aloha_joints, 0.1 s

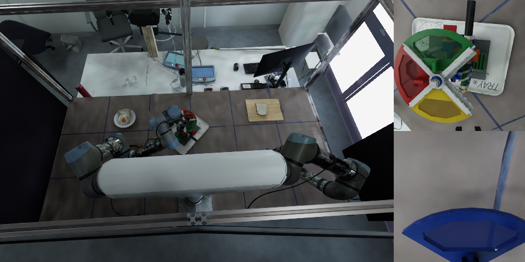R joints 42 -114 91 3 129 -195, 246 -569 79, 0 50 -87, -100 -1 0, 8. L joints -40 -144 -115 -55 -99 64, 496 112 370, 32 7 -95, -78 59 -21, 16. Camera -192 -6 1651, 42 -3 -91, -7 -100 0
[-0.701, -2.512, -2.006, -0.968, -1.720, 1.115, 0.18, 0.725, -1.993, 1.580, 0.056, 2.257, -3.398, 0.09]

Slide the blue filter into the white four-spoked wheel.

[-0.764, -2.379, -2.211, -1.014, -1.823, 1.123, 0.18, 0.725, -1.994, 1.580, 0.056, 2.257, -3.398, 0.00]
